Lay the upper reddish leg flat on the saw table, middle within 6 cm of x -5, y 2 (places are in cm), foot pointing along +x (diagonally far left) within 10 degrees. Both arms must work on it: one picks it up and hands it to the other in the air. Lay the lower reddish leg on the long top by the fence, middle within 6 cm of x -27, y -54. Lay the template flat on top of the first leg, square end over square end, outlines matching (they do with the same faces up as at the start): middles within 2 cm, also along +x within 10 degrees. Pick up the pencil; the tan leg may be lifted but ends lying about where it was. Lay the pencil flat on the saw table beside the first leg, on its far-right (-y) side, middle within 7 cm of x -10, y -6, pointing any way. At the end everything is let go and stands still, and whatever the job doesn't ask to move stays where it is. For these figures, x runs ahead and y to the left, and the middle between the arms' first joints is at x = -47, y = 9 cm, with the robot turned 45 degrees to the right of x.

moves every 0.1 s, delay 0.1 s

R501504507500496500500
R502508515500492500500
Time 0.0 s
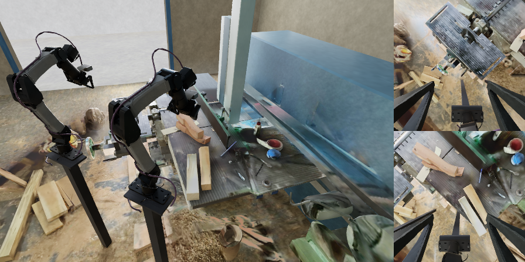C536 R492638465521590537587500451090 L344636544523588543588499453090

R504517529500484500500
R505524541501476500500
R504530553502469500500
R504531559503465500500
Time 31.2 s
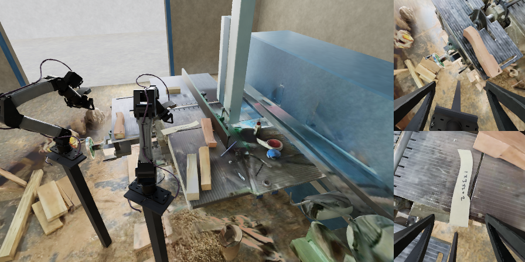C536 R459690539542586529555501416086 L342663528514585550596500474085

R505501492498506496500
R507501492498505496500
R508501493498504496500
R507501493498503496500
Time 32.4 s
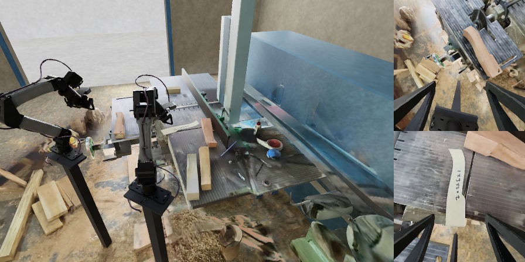C536 R459690537546586523548497413086 L342663527514585550596500474085

R500498502
hold
hold
hold
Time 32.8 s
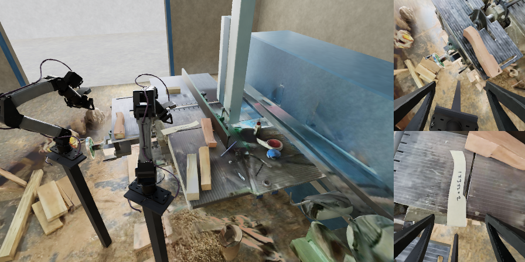C536 R459690537546585523548498413086 L342663527514585550596500474085

R502508502
R504516504
R507531508
R508542510
R510547509500498500500
R509546507
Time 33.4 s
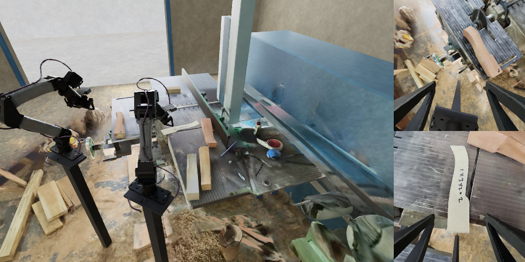C536 R461698539547585523548497412086 L342663527514585550596500474085

R505535507
R502526507502498501500
R500519505
R500517502
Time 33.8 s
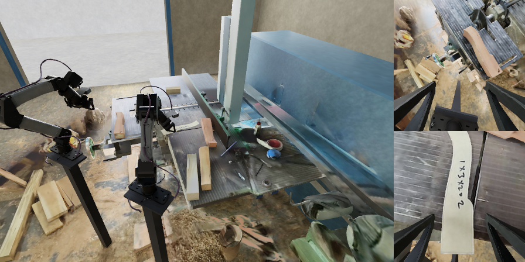C536 R462708541547585523548497412086 L342663527514585550596500474085

R500514500
R500511499
R500508498
R500507498
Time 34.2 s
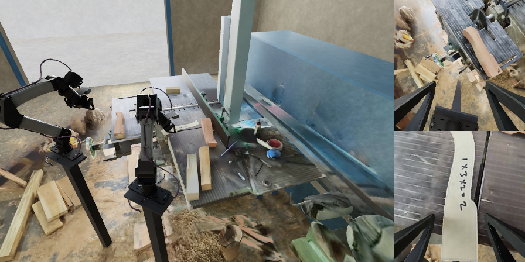C536 R462710542547585525548499412086 L342663527514585550596500474085

R500507497
R500507497
R500507497
R500505497
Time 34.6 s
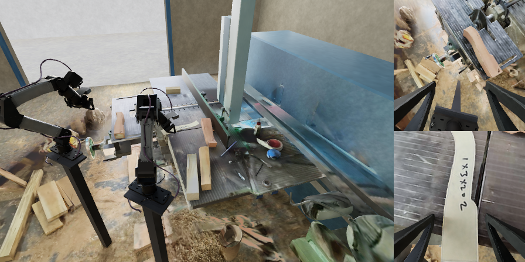C536 R462711542547585525549499413086 L342663527514585550596500474085

R500505497
R500505496
R500505496
R499505495498499501495
R499505495498499501495
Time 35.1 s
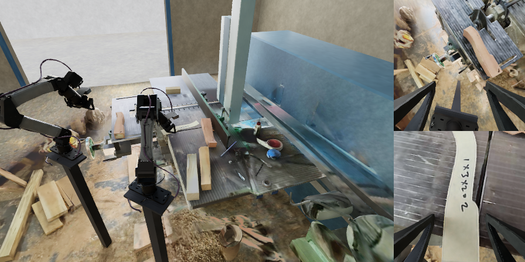C536 R463711542547584526549500413085 L342663527514585550596500474085

R500505495498500501493
R500504495497500501493
R499504494497500501493
R499504494497500501493
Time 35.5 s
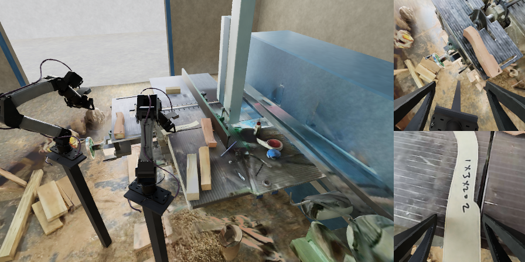C536 R463711543547584527550500413076 L342663527514585550596500474085

R499504494497500501493
R499504494497500501493
R499504494497500501493
R500504494497500501493
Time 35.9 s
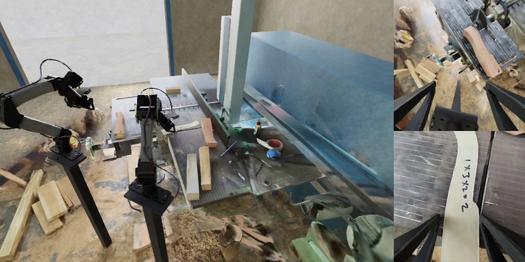C536 R463711543546584527550501413066 L342663527514585550596500474085

R499504494497500500493
R500504494497500500493
R500504494497501500493
R500504494497501500495
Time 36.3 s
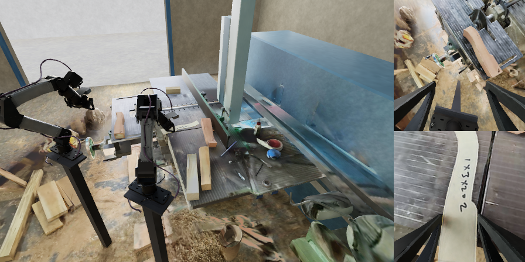C536 R462711543546584528550501413060 L342663527514585550596500474085

R500504494497501500495
R500498494498500498506
R500493494498500497500
R500484494499500496500
R500475493500501495500
R500456493500501495500
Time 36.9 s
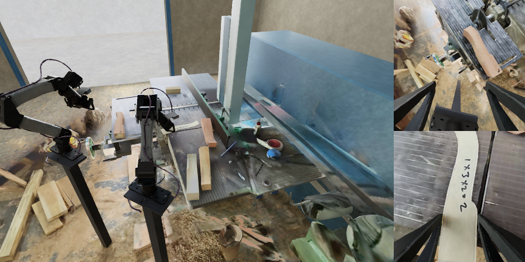C536 R462711543546585527550500413060 L342663527514585550596500474085

R500438496502501494500
R497418502506500494500
R494400512511499494500
R482397517515494494500
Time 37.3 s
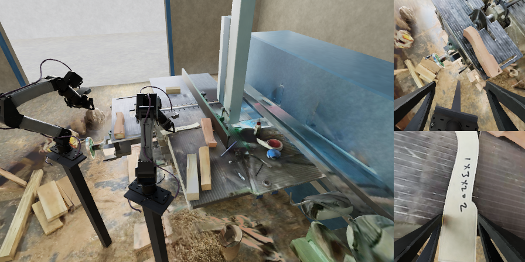C536 R463706536548586516550489414060 L342663527514585550596500474085

R472403516516488495500
R452427510513478496500
R436447508511469498500
R423463508511462499500
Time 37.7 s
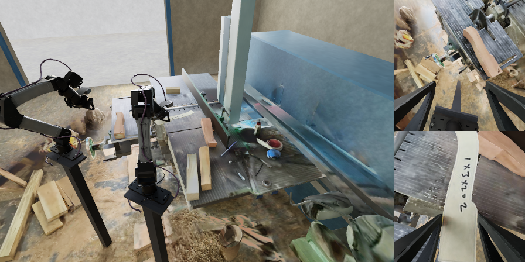C536 R453688536546585526561491421060 L342663527514585550596500474085

R415469513512458502500
R411467518514457505500
R409462522516456506500
R408460522516456507500
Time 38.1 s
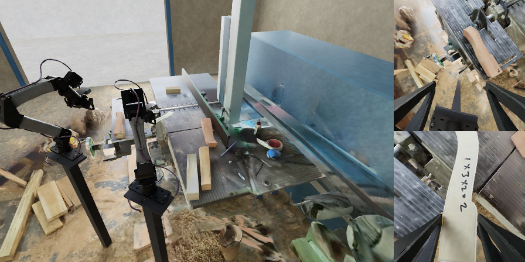C536 R429691531532588536587488453060 L342663527514585550596500474085

R407460520516456508500
R411460519515458508500
R417461517514461508500
R429461518514467508500
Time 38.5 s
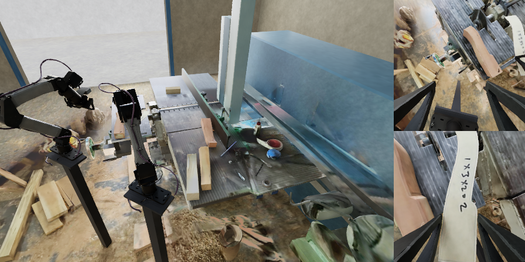C536 R405691530510590543600492494060 L342663527514585550596500474085

R437462521514473508500
R450468522513480507500
R459473520512485506500
R470473518512490506500
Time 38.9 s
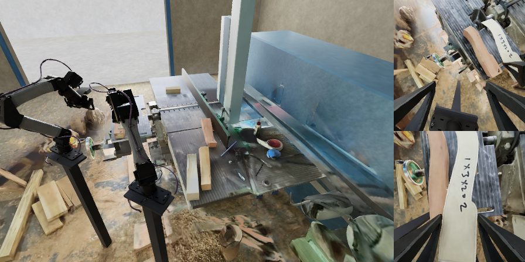C536 R391689530495590544598496519060 L342663527514585550596500474085

R476471519512494506500
R479469520513496506500
R481469520513497506500
R481469520513498506500
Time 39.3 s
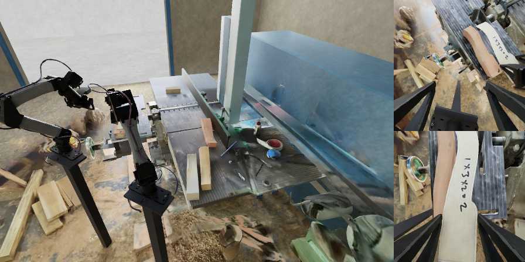C536 R389689529493590543597496524060 L342663527514585550596500474085

R481469520513498506500
R483471519512499506500
R488477515510499505500
R494485510507500503500
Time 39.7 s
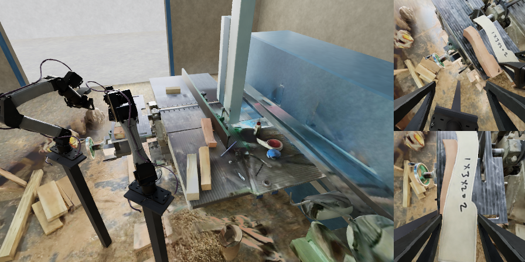C536 R385685532489587549597498526060 L342663527514585550596500474085

R498490506504500502500
R500492504503501501500
R501493502
R502494501
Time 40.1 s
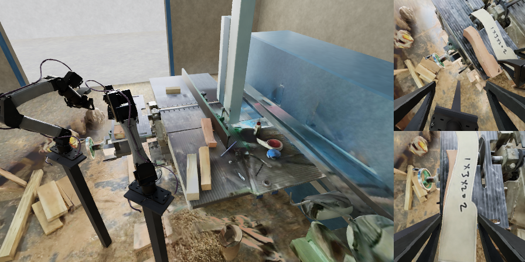C536 R384683534487585552597499526060 L342663527514585550596500474085

R502495500
R502495500
R502495500
R501495500
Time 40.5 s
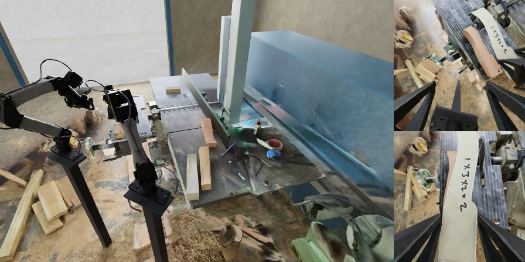C536 R384683535487584552597499526060 L342663527514585550596500474085

R501497499
hold
hold
R501502499
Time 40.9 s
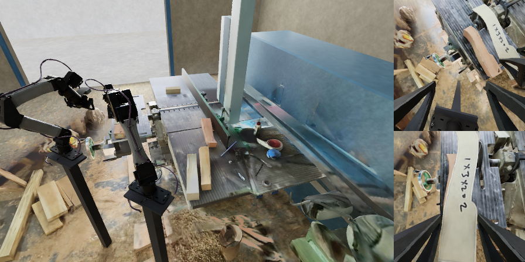C536 R384682535487584553597499525060 L342663527514585550596500474085

R500503499
R500503499
R500502499
R501503499
R496509499499499500500
R492515499499498500500
R486525499500496500500
R480535499499495500500
R482542498499495499500
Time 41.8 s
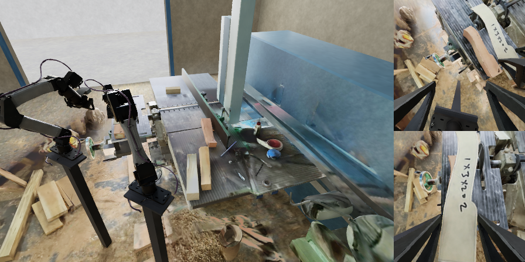C536 R382682535486583555596499526060 L342663527514585550596500474085

R485545500498496499500
R491545499497497498500
R495541501497498498500
R497536500497498499500
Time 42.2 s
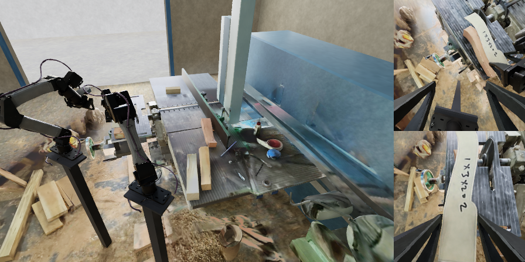C536 R379688535484582555596499529060 L342663527514585550596500474085

R497534499498498499500
R498531498497498498500
R498529498497498498500
R498526498497498498500
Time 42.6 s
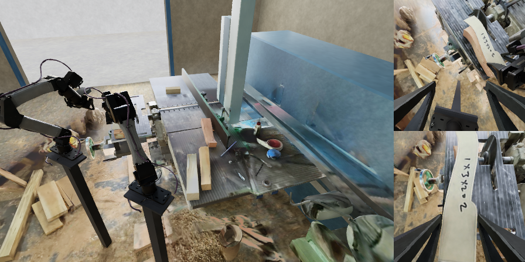C536 R378691535484582555596499529060 L342663527514585550596500474085

R498525498497498498500
R499526497496498498500
R499526497496498498500
R499524496496498498500
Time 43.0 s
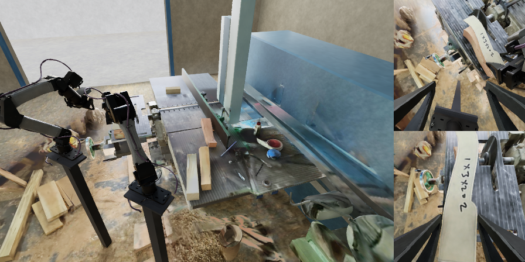C536 R378693535484582556596499529060 L342663527514585550596500474085

R499515496497498498500
R498505498
R498498500
R498497500
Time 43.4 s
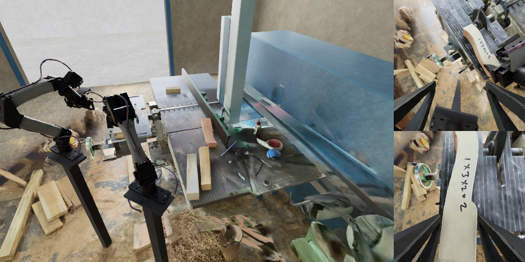C536 R378698534485584553595498530060 L342663527514585550596500474085

R499497501
R499497501
R499497501
R499497501
R499497501
R499497501
R500497501
R500498501
hold
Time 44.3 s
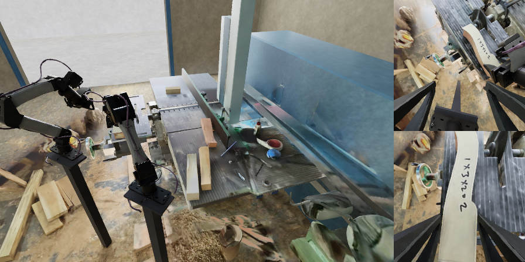C536 R378698534484584553595499531060 L342663527514585550596500474085

hold
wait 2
R500500500500500500525
R500500500500500500525
R500500500500500500515
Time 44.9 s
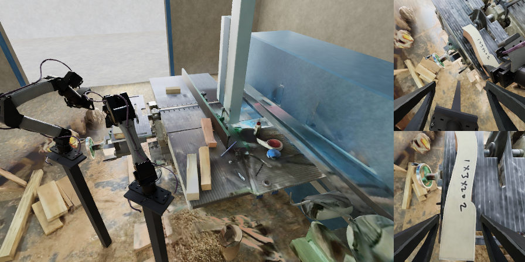C536 R378698534484584553595498531076 L342663527514585550596500474085

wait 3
R502492495
R504484490
R510472481
R515458474501501501500
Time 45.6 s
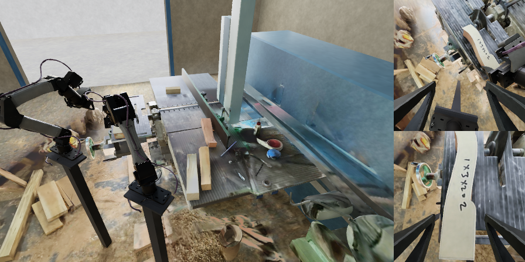C536 R378698533485584552595498531084 L342663527514585550596500474085

R532456475501505501495
R547461481502508501495
R568476484500512501493
R585487486498515500494
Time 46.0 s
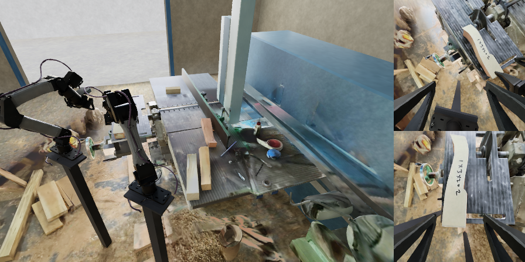C536 R386687526485584553596498529079 L342663527514585550596500474085

R591489488499517500493
R587485488501515501493
R582483487502514501493
R580482487502513501493
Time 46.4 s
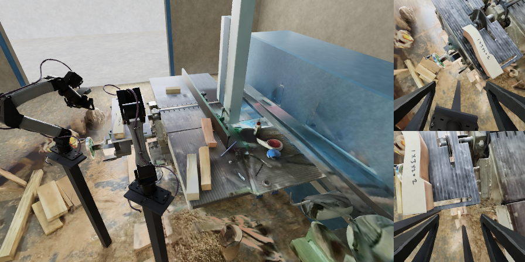C536 R416685522497586551599498510069 L342663527514585550596500474085

R581485487501513501493
R581488484501512501493
R580493479499511500493
R578496475499511500493
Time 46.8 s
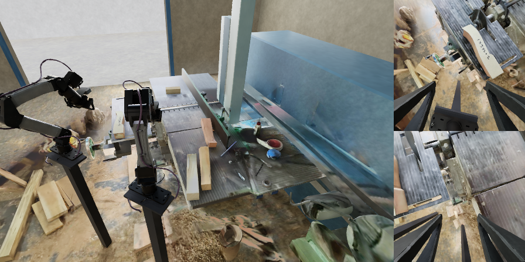C536 R444681519505585552600498493058 L342663527514585550596500474085

R575498473498510501493
R573499472498510501493
R570501471499510501493
R568502469499510501493
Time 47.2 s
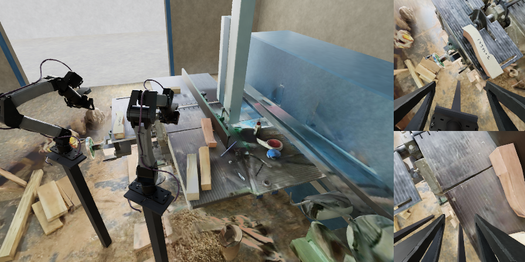C536 R471680513513586549597498476048 L342663527514585550596500474085

R566504468499510501493
R567504468499510501494
R567507467499510501493
R567510467499510501495
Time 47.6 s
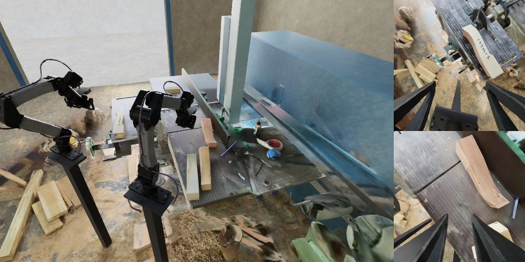C536 R496681503521587546592498461038 L342663527514585550596500474085

R569513468498510502495
R571512470499511501500
R568509473500510501495
R562509475500509501500
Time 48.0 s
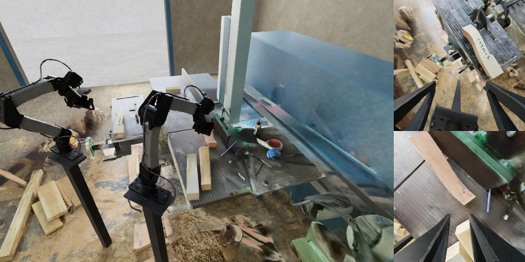C536 R520685491527588540585498447031 L342663527514585550596500474085

R550508480500507501500
R539508483500505502500
R525506487500503502500
R516505491500502502500
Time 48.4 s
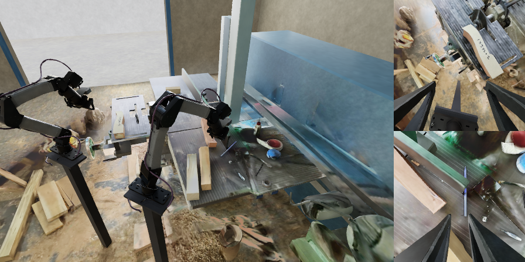C536 R538687484531588537579498438029 L342663527514585550596500474085

R506504495
R502504497
R499504498
R498504498
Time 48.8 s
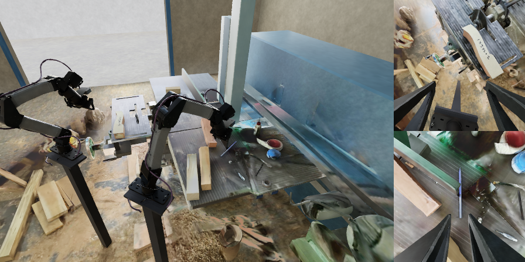C536 R541687483532588536578498437029 L342663527514585550596500474085

R498504498
R498504498
R499504498
R499503498
R500502498
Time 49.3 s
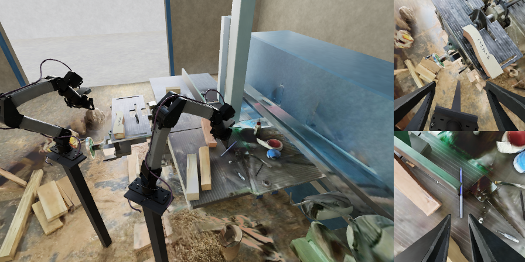C536 R541688483530588537578499438029 L342663527514585550596500474085

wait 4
R500508499
R501516498
R501529497
R501540496
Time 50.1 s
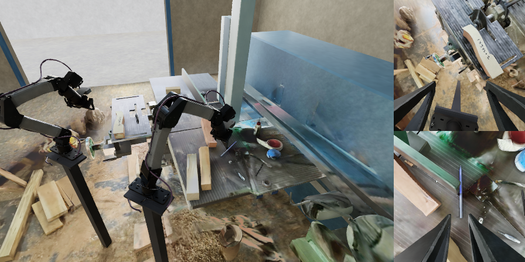C536 R541690483530588537578499438029 L342663527514585550596500474085

R503542500
R506537504
R509530509502499497500
R510527510502499497500
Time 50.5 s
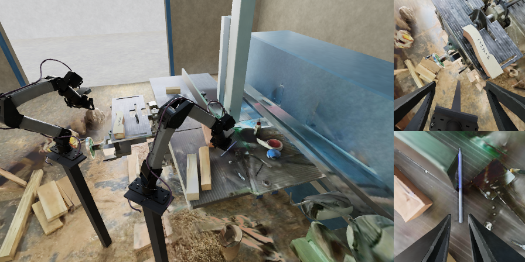C536 R541703482527590535578500438029 L342663527514585550596500474085

R509523510502499497500
R507519510502500498500
R507511510502500497500
R507507510502500497500
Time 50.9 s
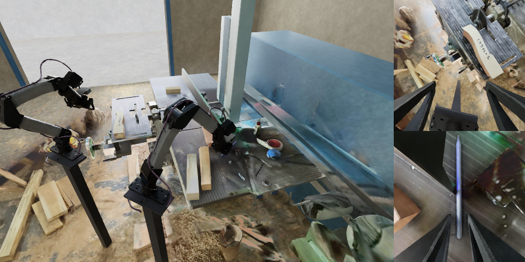C536 R543711483528589535578500438029 L342663527514585550596500474085

R505506506
R502506504
R499506501
R499505501
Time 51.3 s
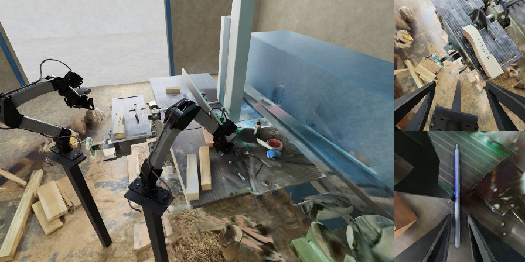C536 R545712485530588537579499438029 L342663527514585550596500474085

R498505500
R498505500
R498505500
R497505500
R497505499
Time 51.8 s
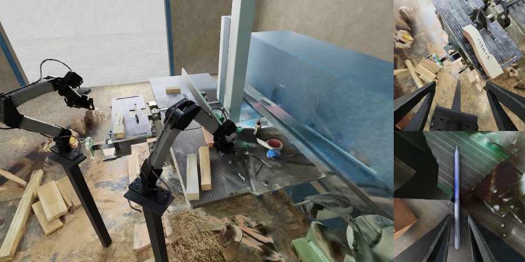C536 R546712485530588538579499438029 L342663527514585550596500474085

R496505499
R496505498
R496505498
R496505498499500502472
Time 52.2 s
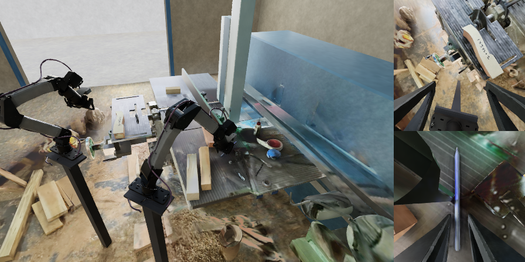C536 R546712486531587538578499438029 L342663527514585550596500474085

R496505498499500502472
R496505498499500502490
R496505498499500502495
R496505498499500502495
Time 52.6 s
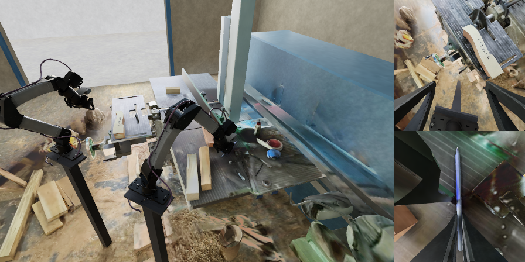C536 R546712486531587538578499438007 L342663527514585550596500474085

R496504498499500501495
R496499494
R497494491500500500495
R497486487501500500495
R496477483502500499495
R493459479
R493442477503500497495
R495425478505499495495
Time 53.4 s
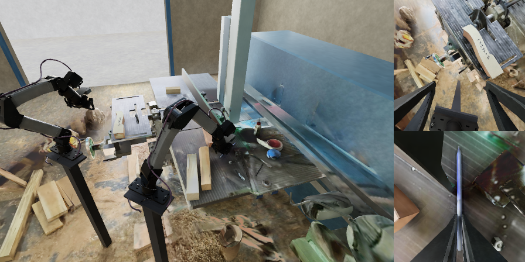C536 R542710481528589536578500437007 L342663527514585550596500474085

R497414481508499492495
R494413482508498492495
R489419482507497494495
R477436490506495496495
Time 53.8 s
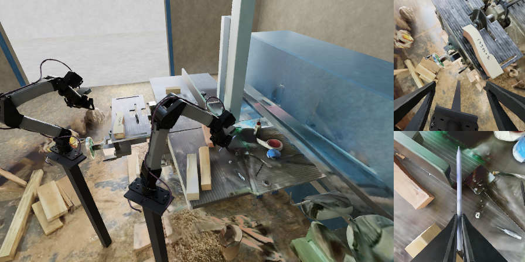C536 R540690475532587538577499437007 L342663527514585550596500474085

R469448499505493497495
R454463514505489496495
R439477525505485497495
R429486531505484498495
